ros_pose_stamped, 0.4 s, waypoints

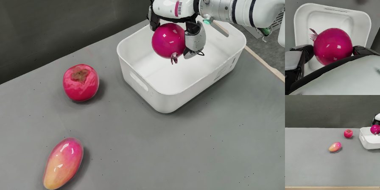R 440 -327 155, 17 -4 -98, 97 -18 18, 76, tips 10 20 158, 10 122 166, -3 67 86, -21 69 81, -40 71 71. Camera 153 231 750, 34 -52 -79, -84 -55 0
pose: {position: {x: 0.4405, y: -0.3270, z: 0.1551}, orientation: {x: 0.766, y: 0.637, z: 0.053, w: 0.071}}
gripper: {position: 0.0759}
thumb: {thumb_x: 0.0105, thumb_y: 0.0203, thumb_z: 0.1585}
index: {index_x: 0.0101, index_y: 0.1223, index_z: 0.1662}
middle: {middle_x: -0.0031, middle_y: 0.0672, middle_z: 0.0857}
ring: {ring_x: -0.0213, ring_y: 0.0691, ring_z: 0.0811}
little: {little_x: -0.0400, little_y: 0.0705, little_z: 0.0715}

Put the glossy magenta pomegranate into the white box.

pose: {position: {x: 0.4538, y: -0.3338, z: 0.0944}, orientation: {x: 0.774, y: 0.627, z: 0.053, w: 0.071}}
gripper: {position: 0.0324}
thumb: {thumb_x: 0.0105, thumb_y: 0.0202, thumb_z: 0.1585}
